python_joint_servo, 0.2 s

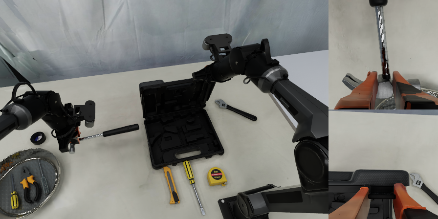R joints 1 80 -65 -1 42 2, 373 -280 250, 60 1 -80, 3 -100 0, 27. L joints -15 98 -64 -5 56 77, 309 180 123, 0 -5 -100, -100 3 0, 19. Camera -92 -15 717, 60 -15 -78, -21 -98 2
right.servo_j([0.017, 1.391, -1.127, -0.017, 0.734, 0.033])
right.gripper.move(0.027)
left.servo_j([-0.264, 1.710, -1.116, -0.094, 0.973, 1.350])
left.gripper.move(0.019)

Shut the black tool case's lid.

right.servo_j([0.020, 1.364, -1.003, -0.019, 0.746, 0.036])
right.gripper.move(0.023)
left.gripper.move(0.000)
